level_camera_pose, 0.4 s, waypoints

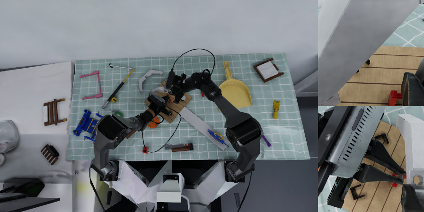R 6 907 359, -50 86 12, 28 2 96, 16. L -20 1003 360, 59 40 70, 77 -1 -64, 7. Camera 1062, -6 95 30, 100 6 0
R501727340450586512528502596016 L495751340559540570577499436007

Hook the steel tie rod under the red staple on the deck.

R500729340450586513528501596000 L495751340559540570577499436000
